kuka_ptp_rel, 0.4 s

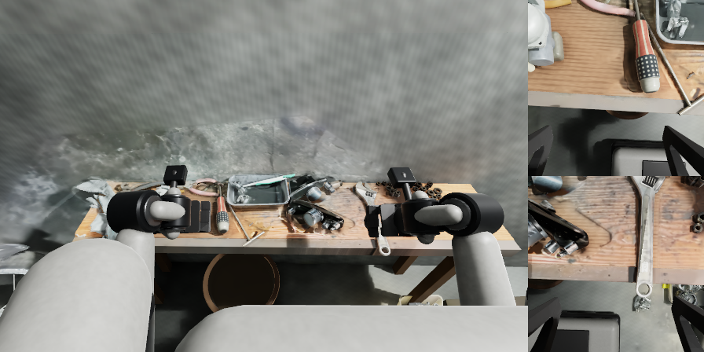R joints 25 18 11 -149 37 89 19, 418 -222 155, 53 3 -85, 3 -100 -1, 89. L joints 24 17 15 -148 33 89 15, 427 251 156, 54 2 -84, 4 -100 0, 89. Torso joints 562. Base. Camera 64 60 671, 70 1 -71, 0 -100 -1

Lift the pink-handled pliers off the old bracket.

SET_base({forward 20.7, left 0.0, turn_left 0.00})
